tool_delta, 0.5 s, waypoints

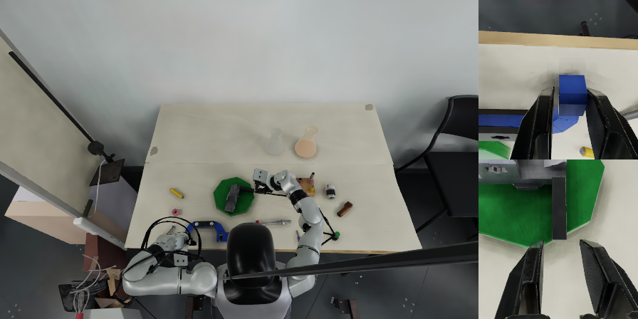R 50 992 479, -62 77 15, 23 0 97, 28. L -237 1039 279, -3 94 33, -100 -3 -2, 22. Camera 1053, -2 85 53, 100 3 0

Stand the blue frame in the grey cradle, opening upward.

R509493491503512508501 L493501479499500500478
